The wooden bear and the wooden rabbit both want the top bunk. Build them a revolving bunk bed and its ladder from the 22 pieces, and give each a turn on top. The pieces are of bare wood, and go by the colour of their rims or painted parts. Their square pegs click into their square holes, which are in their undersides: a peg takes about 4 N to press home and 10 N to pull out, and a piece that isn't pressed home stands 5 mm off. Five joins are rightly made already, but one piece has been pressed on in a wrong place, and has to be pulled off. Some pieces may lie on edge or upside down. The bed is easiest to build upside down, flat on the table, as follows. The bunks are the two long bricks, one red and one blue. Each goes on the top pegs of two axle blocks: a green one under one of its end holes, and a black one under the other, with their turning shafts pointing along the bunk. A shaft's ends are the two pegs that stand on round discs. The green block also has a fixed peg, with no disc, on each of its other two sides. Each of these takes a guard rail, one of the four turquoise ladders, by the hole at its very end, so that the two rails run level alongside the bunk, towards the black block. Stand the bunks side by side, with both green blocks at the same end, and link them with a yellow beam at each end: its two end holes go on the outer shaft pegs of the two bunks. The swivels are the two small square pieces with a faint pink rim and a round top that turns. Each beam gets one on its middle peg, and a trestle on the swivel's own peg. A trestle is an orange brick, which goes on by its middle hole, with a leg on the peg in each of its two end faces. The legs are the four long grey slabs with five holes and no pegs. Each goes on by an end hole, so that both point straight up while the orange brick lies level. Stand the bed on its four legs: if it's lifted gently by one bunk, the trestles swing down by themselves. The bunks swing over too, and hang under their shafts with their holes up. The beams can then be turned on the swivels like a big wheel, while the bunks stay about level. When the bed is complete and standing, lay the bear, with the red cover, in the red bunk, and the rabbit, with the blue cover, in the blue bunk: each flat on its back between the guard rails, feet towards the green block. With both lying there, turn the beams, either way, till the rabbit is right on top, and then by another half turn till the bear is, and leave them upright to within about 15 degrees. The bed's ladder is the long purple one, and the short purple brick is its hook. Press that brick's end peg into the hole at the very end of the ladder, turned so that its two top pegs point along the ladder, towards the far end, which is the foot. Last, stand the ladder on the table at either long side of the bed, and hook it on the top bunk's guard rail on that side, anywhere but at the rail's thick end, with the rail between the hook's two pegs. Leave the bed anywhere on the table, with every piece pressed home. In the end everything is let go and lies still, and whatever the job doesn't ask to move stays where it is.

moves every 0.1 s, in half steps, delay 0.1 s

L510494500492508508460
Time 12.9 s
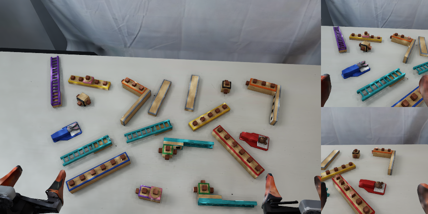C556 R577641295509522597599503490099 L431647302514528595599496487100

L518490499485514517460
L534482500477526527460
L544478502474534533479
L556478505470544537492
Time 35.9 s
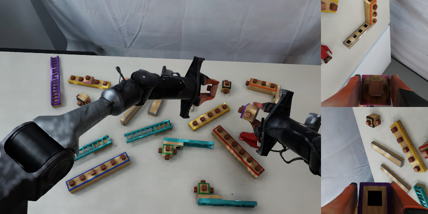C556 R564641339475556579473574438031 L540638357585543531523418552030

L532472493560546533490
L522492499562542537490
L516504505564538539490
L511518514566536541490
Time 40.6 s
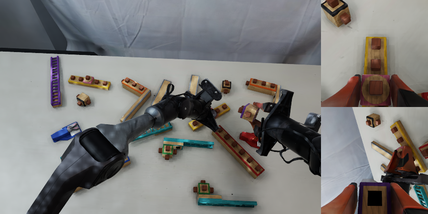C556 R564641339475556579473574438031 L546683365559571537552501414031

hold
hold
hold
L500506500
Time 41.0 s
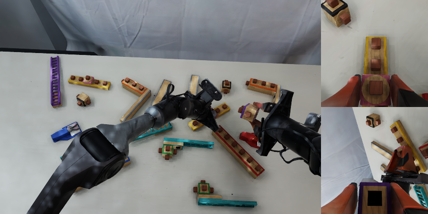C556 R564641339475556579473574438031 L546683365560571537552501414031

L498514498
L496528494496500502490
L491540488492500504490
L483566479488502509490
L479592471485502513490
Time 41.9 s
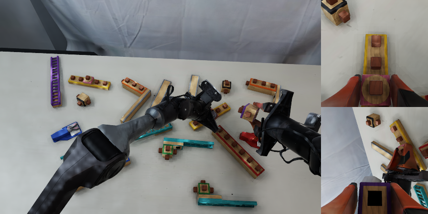C556 R564641339475556579473574438031 L547685365560571537552500414030

L470608459481504519490
L468614459479504521490
L483552479490502510490
L498492498502500498490
L498490500504500498490
L498486500
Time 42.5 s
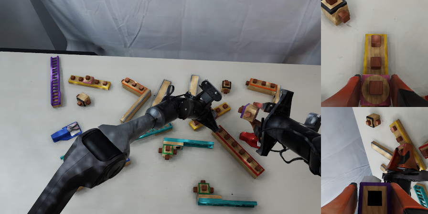C556 R564641339475556579473574438031 L547685365560571537552500414030

L498488500
L498488500
L498488500
L498490500
L498488500
L498488500
L500490500
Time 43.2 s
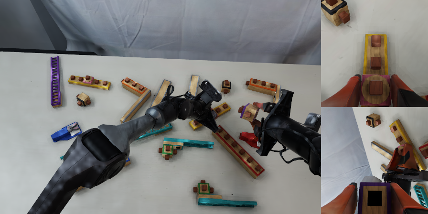C556 R564641339475556579473574438031 L547685365560571537551501414030

L500494500
L500498500
L500498500
hold
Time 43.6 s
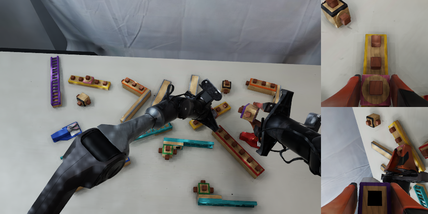C556 R564641339475556579473574438031 L547684365560571537551501414030

L498502500
L498504498
L496518494498500502490
L492532490494500504490
L489544486492500506490
L489554484492502506490
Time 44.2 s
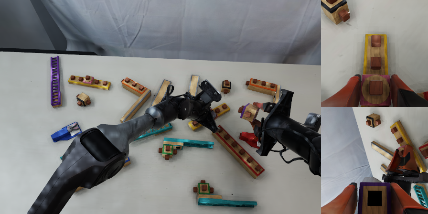C556 R564641339475556579473574438031 L546685365559572536551501414030

L487562481490502508490
L485568479490502508490
L485570479488502509490
L485576477487502513490
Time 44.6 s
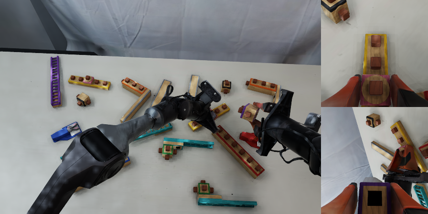C556 R564641339475556579473574438031 L546685364560571536551500414030

L483580475485502515490
L483584473485504517490
L481590471483504517490
L481596469481504519490
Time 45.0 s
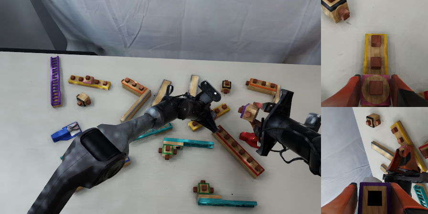C556 R564641339475556579473574438031 L546685364559572536552500414030

L481596469481504517490
L479594469483502515490
L479594469485504515490
L479594469485504515490
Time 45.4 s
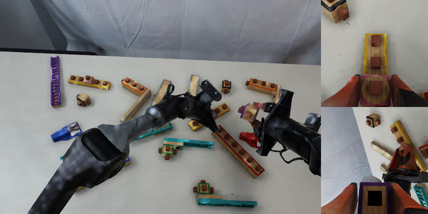C556 R564641339475556579473574438031 L546685365559572535551500414030

L476596467485504515490
L476596467485502515490
L478596467485502515490
L476596467483502515490
L476596467483504515490
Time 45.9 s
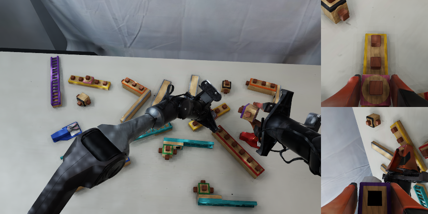C556 R564641339475556579473574438031 L546685365559572536551500414031

L476596467483504517490
L476596467483504517490
L476600467483502517490
L476602465483504517490
L489546482490502508490
L500492500500500500490
L500498500
L498500498
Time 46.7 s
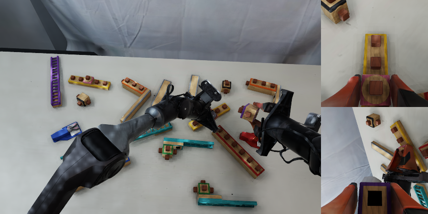C556 R564641339475556579473574438031 L546685365559572535551500414030

L500502498
L500504498
hold
hold
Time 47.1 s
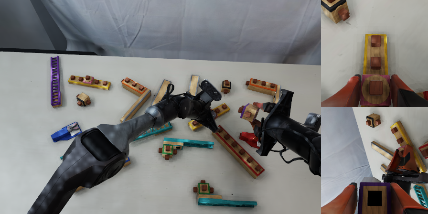C556 R564641339475556579473574438031 L546684364559573535551500414031

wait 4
L500502500
L500500500
R528526499486506509490 L500492500
R556550499473510517490 L500482500
R584582488459516528490 L500470502
R591598476452516534490 L500458502
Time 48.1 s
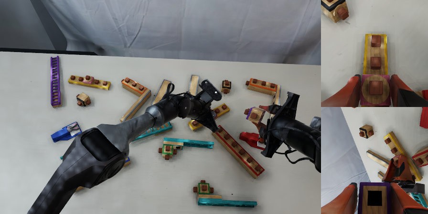C556 R573649339477565573463563432031 L546684364558574534551500414031

R588608458452518540490 L502448504
R582612446452520544490 L502444504
R567610437458520550490 L500446504
R555606433464520554490 L498452504
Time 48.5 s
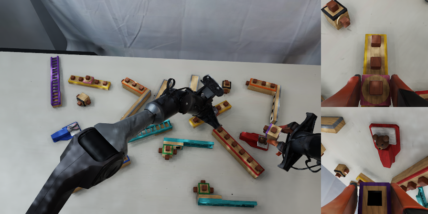C556 R588670330468577556442530425031 L546677364558574534551500414031

R535588440476518549490 L498460504
R520572451486514543490 L498464502
R506552466493510530490 L500474502
R499540476497508524490 L500480504
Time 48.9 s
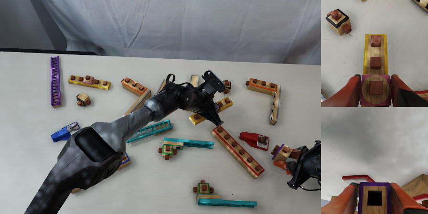C556 R594683321457575550430507429031 L546673364558574534551500414031

R493530488501504516490 L500484504
R492524496502502510490 L500486504
R490512498502500506490 L500488504
R492506498 L500488504
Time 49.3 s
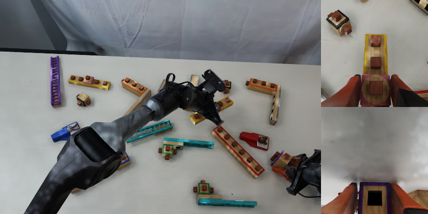C556 R594688320453572551428502431031 L546673364558574534550500414031

R492506494 L500488504
R492506494 L500492504
R492506494 L500496504
R494506494
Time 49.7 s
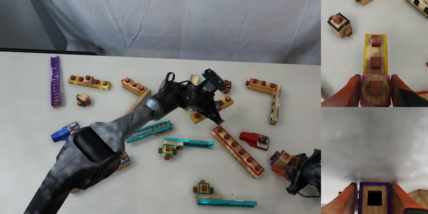C556 R594688320453572551428502431031 L546671364559573534550500414031

R494506494
R494506494
R494506494
R496504496
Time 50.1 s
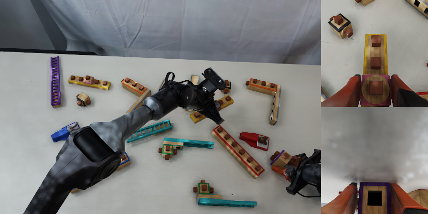C556 R594688320452571551428502431031 L546671364559573534551500414031

R498504496
R498504496
R498504498
R498504498
R498504498
R498504496
R498504496498500500515
R498504496498500500515
R498504496498500500512
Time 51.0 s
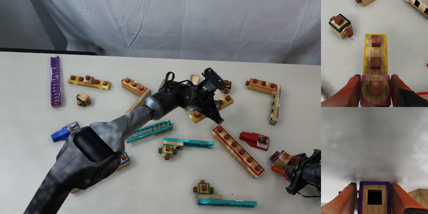C556 R594688320452571552428501431038 L546671364559573534551500414031

R500504496
R500504496
R500504496
R500504498
R509488488 L488488501500496500490
R521474479 L474474505500494500490
R538444460 L454454506498490500490
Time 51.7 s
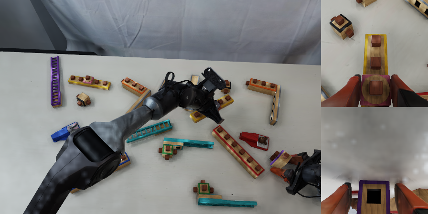C556 R594688318452572550428500431044 L545670364558573535552500414031

R552414450504500500500 L438440509498490502490
R540386466510488496500 L428434505498488502490
R523374483511478487500 L424438500496488504490
R498398500513458477500 L428450491494488504490
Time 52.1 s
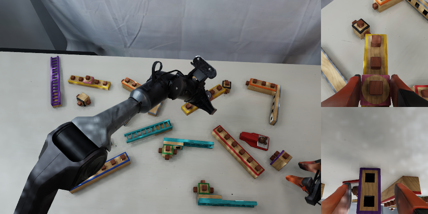C556 R601676311452573549431502428044 L535658367556572540558500419031

R480426511517444469500 L431460487492490504490
R471452519518434465500 L441470485492492504490
R469460521522430463500 L447476482494494504490
R469464523524430463500 L455482482494494504490
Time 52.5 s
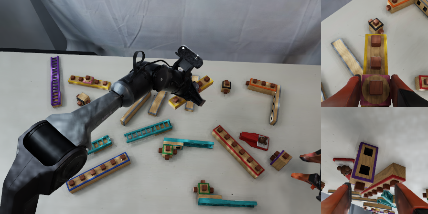C556 R598670312450577539454515412044 L526651367554573543562500422031

R471464523524428463500 L461486484494496504490
R473466525526428463500 L471494485494498504490
R475466525526428463500 L477500487494498504490
R475466525528428465500 L485506487494500504490
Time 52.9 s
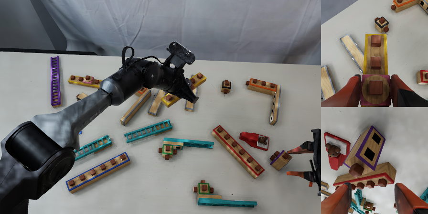C556 R592668314452583527496529404044 L521647366552573544565500424031

R475468529528428465500 L491508488494500504490
R477468531528428465500 L493508488496500504490
R478466533530428465500 L493508488
R478466533530428467500 L496508490
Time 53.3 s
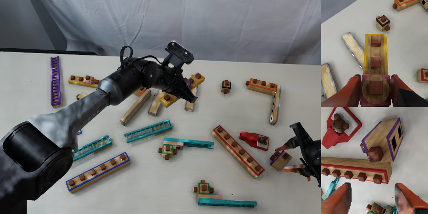C556 R586667317456588518539537416044 L520647366551574544565500424031

R478466535531428469500 L496506490
R476464537533428468500 L498506492
R474464537533428468500 L498506494
R472464537533428468500 L500504496
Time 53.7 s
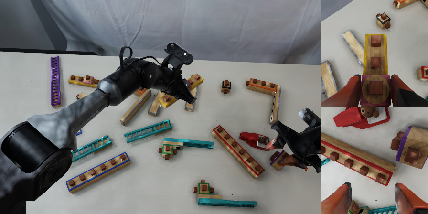C556 R580665321464593511578536449044 L519648365551575543565500424031

R470464539533428470500
R468464540533428472500
R466464542533428472500
R464466542535428472500
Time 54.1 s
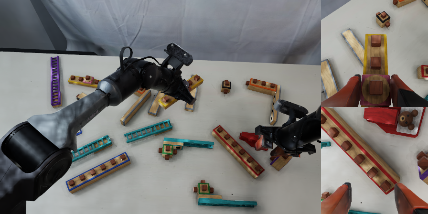C556 R574664325472596510595529490044 L519648365550575543565499424031

R460466542535428474500
R458472544535428474500
R454476544535428474500
R456494542533434478500
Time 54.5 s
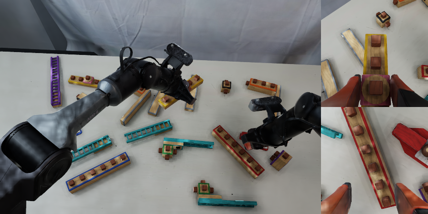C556 R567665328479597513595517527044 L519648365550575543565499424031

R458510538529440481500
R473532525521460487500
R487548515514478491500
R494544510510492496500
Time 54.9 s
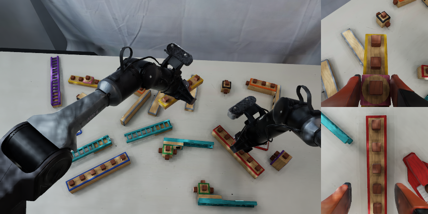C556 R561670332484597518582503557044 L519648365550575543565499424031

R498534510508498500500
R497520514508500502500
R493512516506500502500
R493500516506502502500
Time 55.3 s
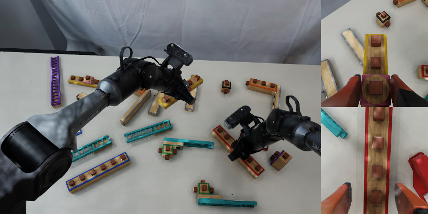C556 R561679331485597519581501559044 L519648365550575543565499424031

R493490514506502502500
R495486512506502504500
R495484512506502504500
R495484512506502502500
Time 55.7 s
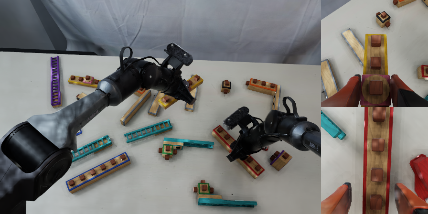C556 R561680332485597519581501559044 L519648365550575543565499424031

R495484512506502502500
R497484512
R496484510
R498486510
R498488510
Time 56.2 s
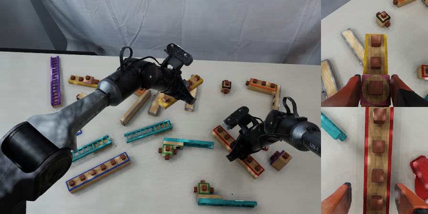C556 R561679332485597520581500559044 L519648365550575543565499424031

R498492506
R500496504
hold
hold
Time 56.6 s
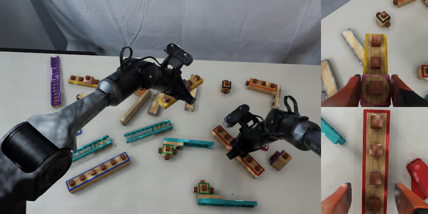C556 R561678333485596522581500559044 L519648365550575543565499424031

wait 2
R496516504
R492528508
R491536512
R494530508
R496528506
R496528504
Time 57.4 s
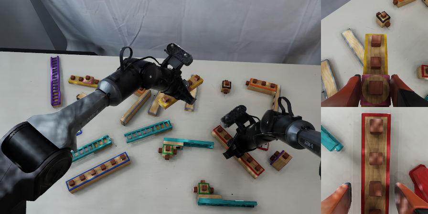C556 R559681335484596522582500558044 L519648365550575543565499424031

R496528504
R498528502
R498526500
R498524500
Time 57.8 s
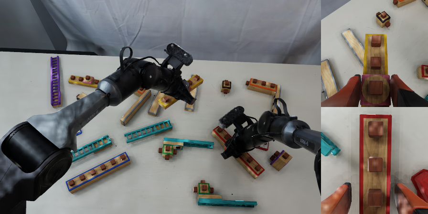C556 R559684336484596523582500558044 L519648365550575543565499424031

R498524498
R500520496
R502516496
R502512494
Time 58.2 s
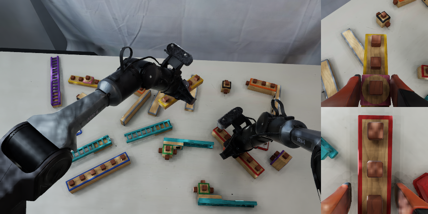C556 R558686336484596523582500558044 L519648365550575543565499424031

R502510494
R502510494498498500460
R502510494498498500460
R500510494498498498469
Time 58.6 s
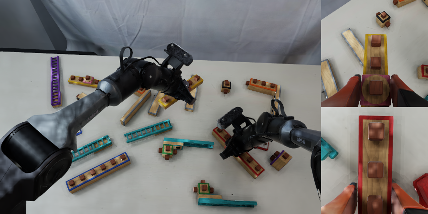C556 R558686337484596523581500558031 L519648365550575543565499424031

R500512492496498498469
R502510494496500498469
R502510494
R502510494
R502508494
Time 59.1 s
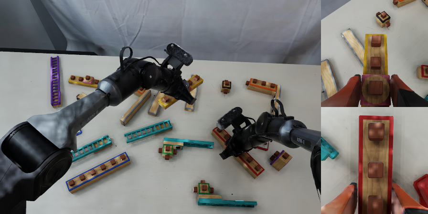C556 R558686337484596523581499558031 L519648365550575543565499424031

R502508494
R502508494
R502508494
R502508494
R502508494
R502488494 L499500514496504496490
R502468496 L497500526494508492490
R499446530496512502490 L498508542491514486490
R497422568498524504490 L495516554491516482490
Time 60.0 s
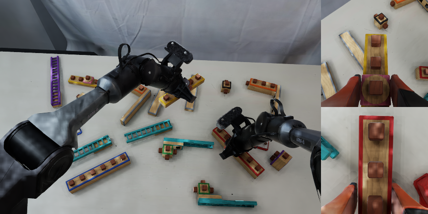C556 R558684337485597521582500557031 L520647367554574539562496422031

R499416616500544504490 L493528558495518478490
R502426638498556502490 L493532558497518476490
R509442642496568502490 L493532554501514476490
R512450636496574500490 L492528550503512476490
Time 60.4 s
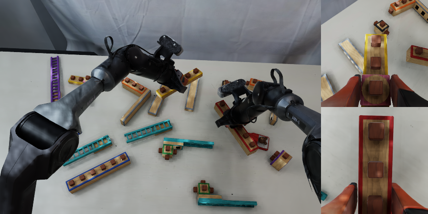C556 R558673359490596525595502532031 L518652377566568532554487417031

R515460613498570500490 L492526544505508478490
R518466591502564500490 L492522540507506482490
R517474565502552498490 L490520537507504484490
R514478549504542498490 L490518535507500486490
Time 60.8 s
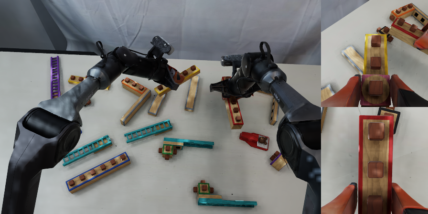C556 R561671377499596527600502495031 L516656383574560531549484415031

R510488534504530498490 L489512529506498490490
R503496522504522498490 L491508524504498492490
R499500512502512498490 L495506516
R496502504502506498490 L497504512
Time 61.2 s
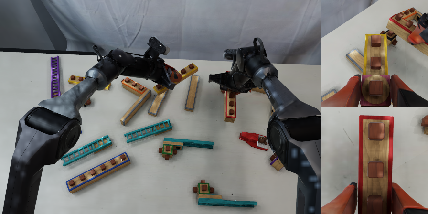C556 R561673381504596527598501482031 L515658385576557532549484414031

R498494502 L496502510
R500486504 L496500510
R500484504 L496500510
R502482506 L496500508
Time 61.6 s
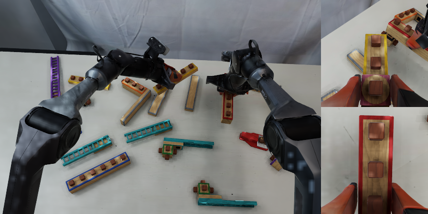C556 R560674381504596527598501481031 L515658386576556532549484414031

R504484506 L498502506
R502482504 L498502504
R502484504
R502484504
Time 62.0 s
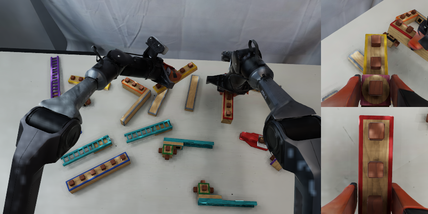C556 R560674381505596527598500481031 L515658387577555533549483414031

R500486504
R500488504
R500490502
R500494502
